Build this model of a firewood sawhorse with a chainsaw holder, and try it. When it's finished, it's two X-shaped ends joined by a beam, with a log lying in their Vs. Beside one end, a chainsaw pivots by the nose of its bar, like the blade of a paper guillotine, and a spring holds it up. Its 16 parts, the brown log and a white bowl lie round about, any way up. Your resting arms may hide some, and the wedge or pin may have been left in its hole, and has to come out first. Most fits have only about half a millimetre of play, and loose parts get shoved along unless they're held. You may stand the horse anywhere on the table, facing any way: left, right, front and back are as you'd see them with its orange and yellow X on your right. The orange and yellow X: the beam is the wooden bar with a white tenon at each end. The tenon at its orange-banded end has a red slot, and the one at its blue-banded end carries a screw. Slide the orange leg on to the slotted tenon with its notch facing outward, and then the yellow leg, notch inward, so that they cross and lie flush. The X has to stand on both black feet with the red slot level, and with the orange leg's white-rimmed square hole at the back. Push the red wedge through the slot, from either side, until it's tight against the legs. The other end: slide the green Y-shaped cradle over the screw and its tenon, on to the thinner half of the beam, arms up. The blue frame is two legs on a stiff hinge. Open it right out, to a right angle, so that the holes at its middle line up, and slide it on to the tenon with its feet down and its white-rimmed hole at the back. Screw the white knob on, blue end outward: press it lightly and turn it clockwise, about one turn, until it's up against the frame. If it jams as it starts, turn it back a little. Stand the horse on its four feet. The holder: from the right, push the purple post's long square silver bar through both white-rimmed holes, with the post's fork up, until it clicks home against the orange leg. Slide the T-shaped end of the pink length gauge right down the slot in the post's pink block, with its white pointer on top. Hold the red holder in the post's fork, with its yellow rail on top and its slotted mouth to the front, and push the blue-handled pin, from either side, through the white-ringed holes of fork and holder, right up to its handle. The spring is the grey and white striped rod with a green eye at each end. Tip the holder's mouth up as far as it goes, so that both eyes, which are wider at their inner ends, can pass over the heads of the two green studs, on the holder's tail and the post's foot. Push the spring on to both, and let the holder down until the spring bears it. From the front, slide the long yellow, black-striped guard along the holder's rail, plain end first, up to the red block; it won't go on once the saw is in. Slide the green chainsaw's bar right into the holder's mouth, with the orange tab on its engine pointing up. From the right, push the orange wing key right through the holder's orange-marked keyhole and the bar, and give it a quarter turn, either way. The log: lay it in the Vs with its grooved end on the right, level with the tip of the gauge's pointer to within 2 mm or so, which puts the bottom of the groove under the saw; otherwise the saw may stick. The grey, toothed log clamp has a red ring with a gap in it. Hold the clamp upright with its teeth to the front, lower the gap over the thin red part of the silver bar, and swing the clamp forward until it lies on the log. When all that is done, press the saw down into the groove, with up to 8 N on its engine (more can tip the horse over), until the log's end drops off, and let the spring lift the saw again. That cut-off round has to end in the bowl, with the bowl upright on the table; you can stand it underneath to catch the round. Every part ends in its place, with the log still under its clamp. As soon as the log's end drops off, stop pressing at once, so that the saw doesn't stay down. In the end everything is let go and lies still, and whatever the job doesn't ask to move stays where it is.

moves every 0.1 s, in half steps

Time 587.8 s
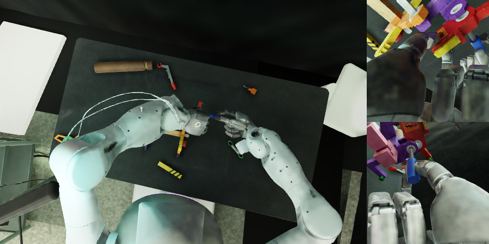C587 R536787274401498516497406466013e608725187 L516780268506598520599497485012e439682239

L501508498
L500506500
L500506500
L500508500500500497491
L501508498
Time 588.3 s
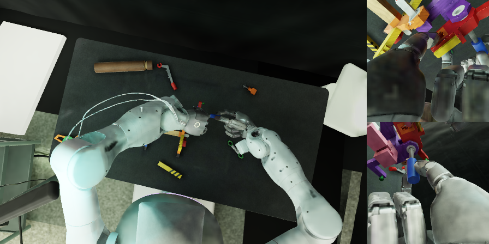C587 R536787274401498516497406466013e608725187 L516782268507598520599495485012e439684239

L500508500e511496499
L500508500e511496499
L501504498
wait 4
L500502500
L500504500
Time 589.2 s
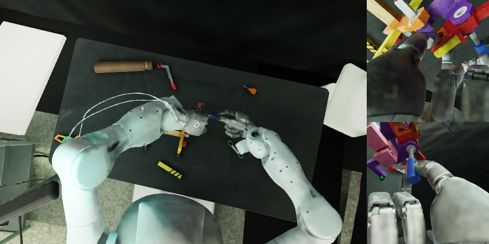C587 R536787274401498516497406466013e608725187 L516783268508598520599495486012e440684239

hold
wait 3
R496500502
R493500502
R492500501
R492500501
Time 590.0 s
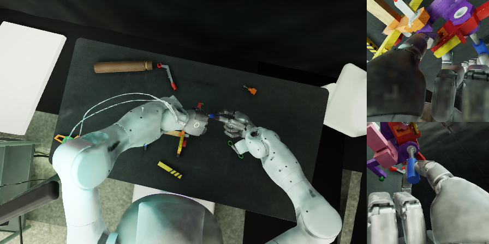C587 R535787275401498516496406466013e607725187 L516783268508598520599495486012e440684239

R490500502
R490500502
R492500501
R492500501
R490500502
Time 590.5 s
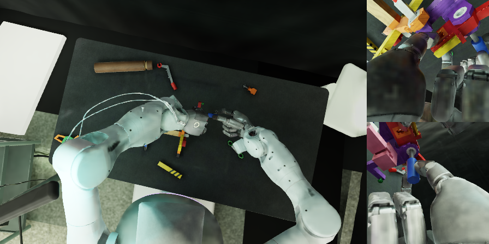C587 R533787275401498516496406466013e607725188 L516784268508598520599495486012e440684239

R500500500
R500500500
hold
hold
hold
L500500500
R500500500 L500498500
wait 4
R497498500
R494498501
R492500501
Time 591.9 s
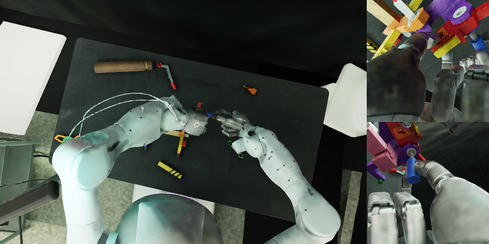C587 R532787275401498516496406466013e607725189 L516783268508598520599495486012e440684239

R490500502
R490500502
R492500501
R493500502
R493500502
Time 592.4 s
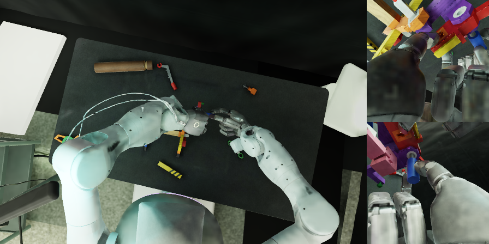C587 R530787276401498516497406466013e606725190 L516783268508598520599495486012e440684239

R492500501
R492500501
R493500502
R493500502
R492500501
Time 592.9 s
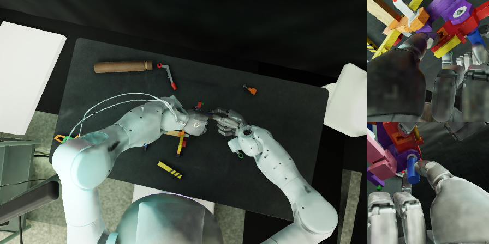C587 R528787276401498516497406466013e605726191 L516783268508598520599495486012e440684239

R492500501
R493500502
R493500502
R492500501
R494500501
